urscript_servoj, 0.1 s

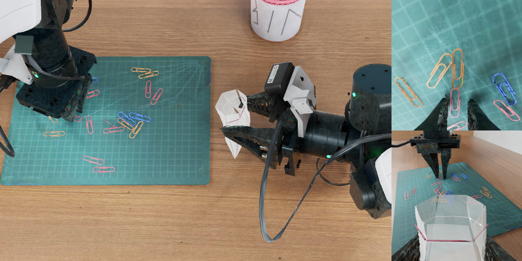R joints 13 123 40 63 -56 -15, 368 -15 69, 32 93 -19, 94 -33 -3, 48. L joints -4 126 90 -55 1 -70, 409 225 17, -1 -1 -100, 92 -38 0, 18. Camera -22 7 715, 50 5 -87, 4 -100 -3
servoj([0.2326, 2.1442, 0.7018, 1.1051, -0.9770, -0.2601]) # right
rq_move(123) # right
servoj([-0.0681, 2.1909, 1.5792, -0.9554, 0.0158, -1.2237]) # left
rq_move(206) # left

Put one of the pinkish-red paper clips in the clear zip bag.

rq_move(138) # right
servoj([-0.0682, 2.2118, 1.5727, -0.9589, 0.0107, -1.2305]) # left
rq_move(224) # left
